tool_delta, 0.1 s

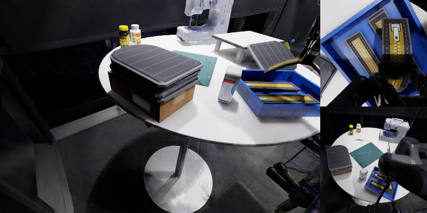R 387 143 393, -1 100 -5, -53 -5 -85, 43. Camera 273, 2 63 78, 100 -4 0

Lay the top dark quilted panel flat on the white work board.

R503511511505499471459
